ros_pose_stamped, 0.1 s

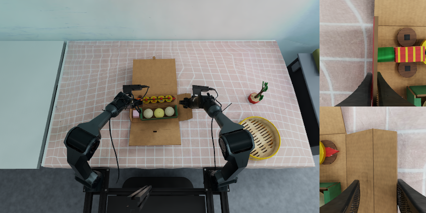R 385 -176 38, 31 20 -93, 1 -98 -21, 40. L 383 141 45, 30 1 -95, 1 -100 0, 3. Camera 6 -21 1016, 35 0 -94, 0 -100 0
right_pose: {position: {x: 0.3850, y: -0.1758, z: 0.0385}, orientation: {x: -0.982, y: 0.010, z: -0.156, w: 0.104}}
right_gripper: {position: 0.0401}
left_pose: {position: {x: 0.3826, y: 0.1409, z: 0.0454}, orientation: {x: -0.988, y: -0.007, z: -0.154, w: 0.002}}
left_gripper: {position: 0.0025}

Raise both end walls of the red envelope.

right_pose: {position: {x: 0.3831, y: -0.1616, z: 0.0532}, orientation: {x: -0.979, y: 0.006, z: -0.155, w: 0.134}}
right_gripper: {position: 0.0400}
left_pose: {position: {x: 0.3827, y: 0.1409, z: 0.0456}, orientation: {x: -0.988, y: -0.007, z: -0.154, w: 0.002}}
left_gripper: {position: 0.0000}
